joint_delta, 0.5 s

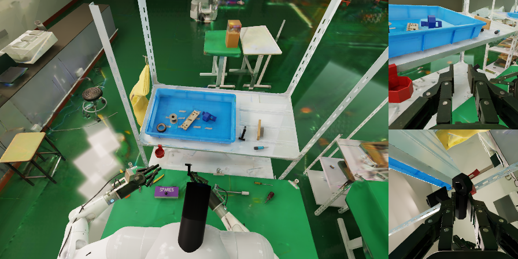R joints 32 -66 -41 61 5 -50 48, 454 10 186, 75 65 12, -27 47 -84, 16. L joints -20 36 -10 -70 28 72 13, 418 195 313, 65 -76 2, -76 -65 6, 19. Camera -117 1 1281, 65 1 -76, 4 -100 3

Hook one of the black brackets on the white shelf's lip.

R576472402480626480859484 L500500500500500500500501
